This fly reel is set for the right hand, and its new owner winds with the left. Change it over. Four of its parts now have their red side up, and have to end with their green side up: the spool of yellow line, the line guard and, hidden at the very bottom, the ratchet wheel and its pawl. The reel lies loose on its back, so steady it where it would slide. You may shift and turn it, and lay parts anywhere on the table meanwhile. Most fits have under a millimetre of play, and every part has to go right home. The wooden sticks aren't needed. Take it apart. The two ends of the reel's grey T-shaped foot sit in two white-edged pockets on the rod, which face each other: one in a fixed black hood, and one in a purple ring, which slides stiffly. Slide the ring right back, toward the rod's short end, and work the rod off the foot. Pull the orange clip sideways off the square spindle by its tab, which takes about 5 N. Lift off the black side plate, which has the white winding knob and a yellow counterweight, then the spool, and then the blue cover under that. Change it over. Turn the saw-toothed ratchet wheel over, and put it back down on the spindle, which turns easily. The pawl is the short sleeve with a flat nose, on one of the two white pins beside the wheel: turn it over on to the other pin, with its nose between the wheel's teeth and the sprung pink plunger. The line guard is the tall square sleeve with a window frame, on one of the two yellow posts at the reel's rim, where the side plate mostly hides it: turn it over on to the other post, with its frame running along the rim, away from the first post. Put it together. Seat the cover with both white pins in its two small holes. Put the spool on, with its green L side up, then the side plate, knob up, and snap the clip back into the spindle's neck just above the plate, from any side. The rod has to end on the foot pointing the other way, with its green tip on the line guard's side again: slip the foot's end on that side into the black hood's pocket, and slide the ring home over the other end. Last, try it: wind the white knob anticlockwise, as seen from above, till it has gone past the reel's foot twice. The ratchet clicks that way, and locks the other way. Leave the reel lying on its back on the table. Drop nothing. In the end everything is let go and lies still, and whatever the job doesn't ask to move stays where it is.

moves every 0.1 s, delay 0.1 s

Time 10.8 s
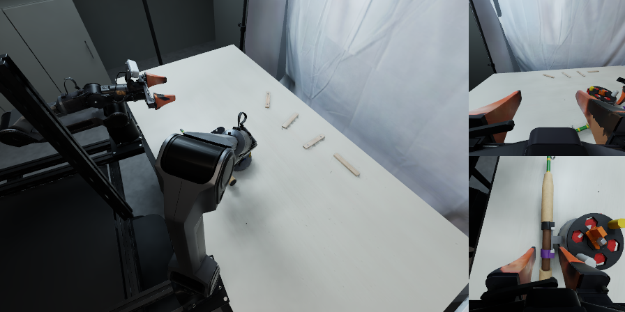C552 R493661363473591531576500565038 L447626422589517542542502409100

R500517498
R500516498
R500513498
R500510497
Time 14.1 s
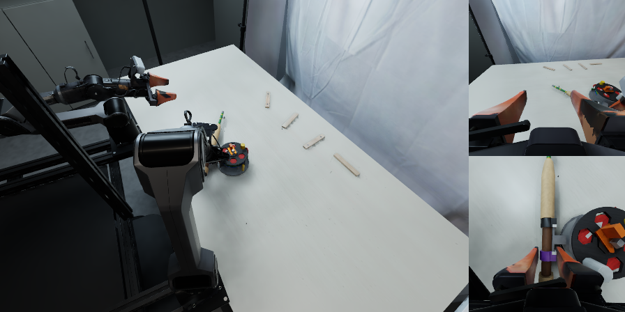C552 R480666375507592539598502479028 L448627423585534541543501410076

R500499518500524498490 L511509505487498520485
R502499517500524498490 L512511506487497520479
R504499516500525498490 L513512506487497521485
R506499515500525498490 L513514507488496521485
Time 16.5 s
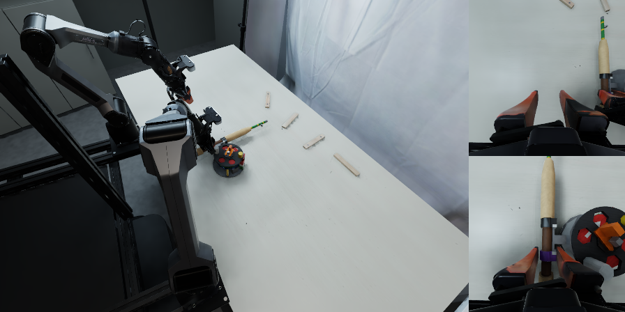C552 R483666389534592521553499415028 L459643430534592521554500416037

hold
R500500500501500500514
R500500500501500500511
R500500500500500500508
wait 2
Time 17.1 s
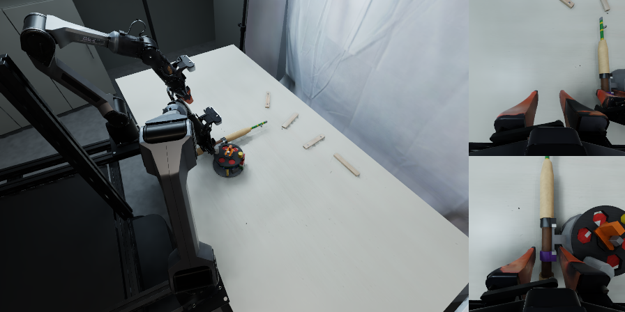C552 R483666389535592521551500414039 L459643430534592521553500415037

hold
R498490500
R496482500501499500500
R495474498
R494468498
R498460498501500501500
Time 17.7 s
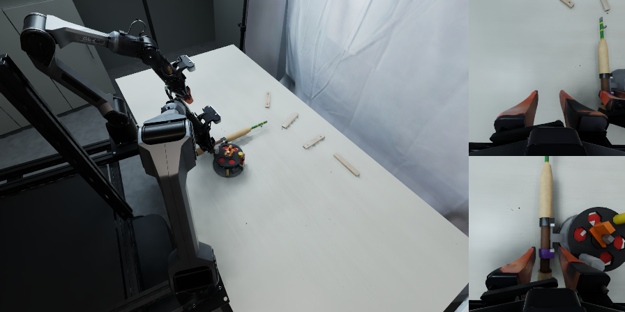C552 R482663388535591520552498415039 L459643430534592521553500415037

R502454498
R504453497500499502500
R517462492498497503500 L510504491499499501500
R528471486496496504500 L519509482499499502500
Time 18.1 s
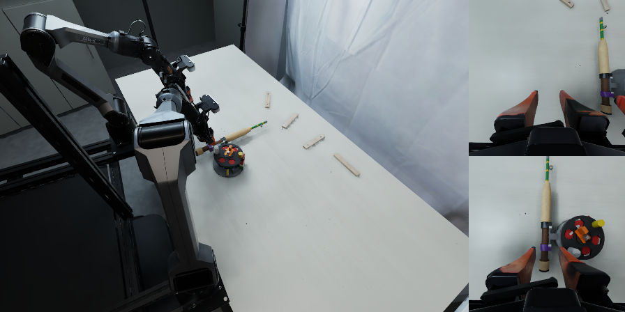C552 R483651388535592520554498416038 L460643429533592521553500415037

R534477483495495504500 L525511476498498502500
R537483479494494505500 L525511474
R537488478494492505500 L526511472500498500500
R536490478494492505500 L526510472
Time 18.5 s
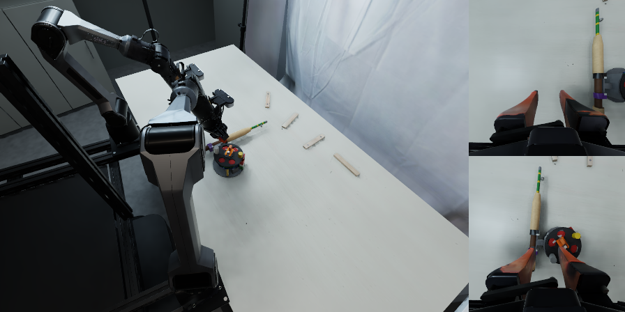C552 R494644383530594517559496420038 L466647422529594520553501415037

R535491476496492505500 L525510470
R534491474497491506500 L524510468
R532491474498491506500 L522510468
R531490474500490506500 L520511467500500497500
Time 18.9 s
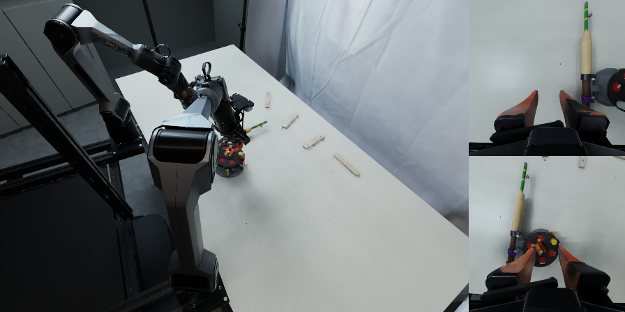C552 R506643374523597512567493426038 L473651412528594521554503416037

R530490474502490506500 L518511465500500497500
R528490475503490505500 L516511465500500496500
R527489473504490504505 L514511463500501496500
R526489472505490504505 L513511462499501496500
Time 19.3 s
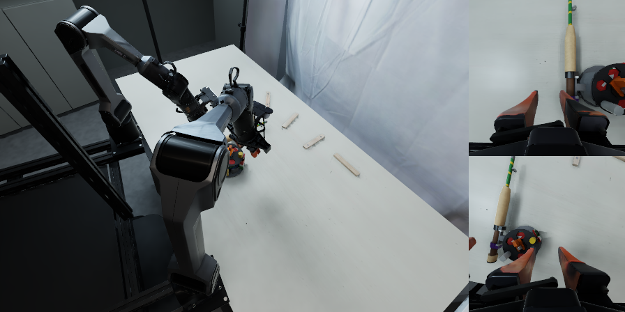C552 R516641364516598512575496433039 L478656401529593522553504416037

R526489472506490503500 L512511462499501496500
R524489471507489502500 L508507475499500496500
R523489470508489501500 L505503487499500497500
R522489470509489500500 L503500495
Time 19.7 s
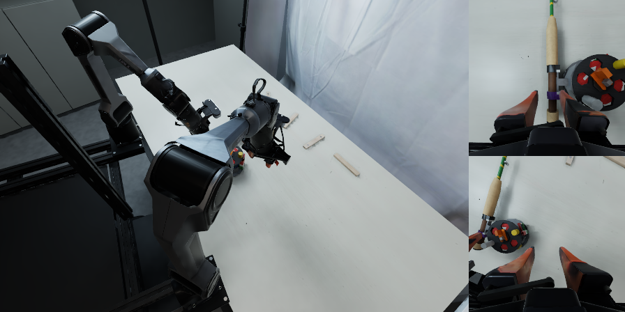C552 R525639353510598517582501443043 L481659391531592522552503415037

R521488469510489498500 L502499497
R520488469511489496500 L502499498
R517488471510490495500 L502499498
R513490481508493496500 L502499498
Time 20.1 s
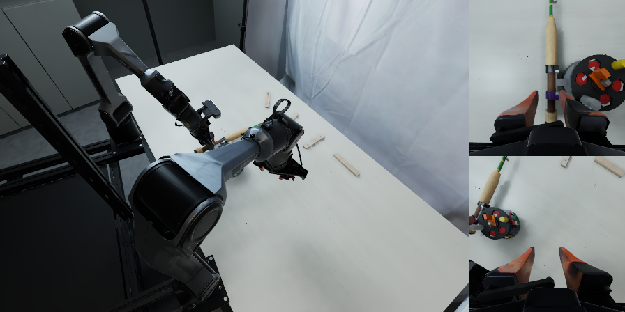C552 R532637341508596525588505453043 L482659391532592522553502415037

R510491484508495495500
R509491486508496495500
R509491487507496494500
R508492490506497494500
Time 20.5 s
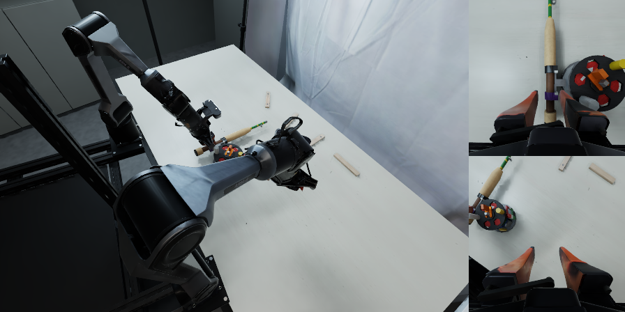C552 R535635334509594531591505460043 L482659390533592522553501415037

R507493492506498495500
R506493493505498496500
R506493494505499496500
R506493495505499496500
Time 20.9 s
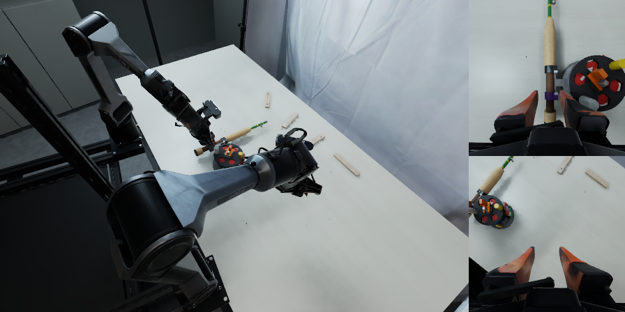C552 R536635330511593535593503464043 L482659390533592522553501415037

R506493494505499496500
R505493496504499497500
R504493499504500497500
R503494501503501498500
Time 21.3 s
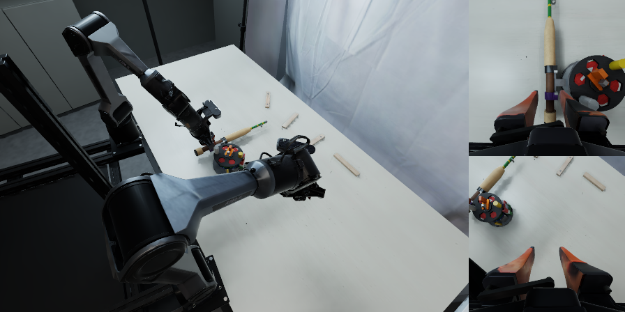C552 R537634328512592537594501466043 L482659390533592522553501415037

R502495501503501498500
R502495502503502499500
R502495502503502499500
R503495502503501499500
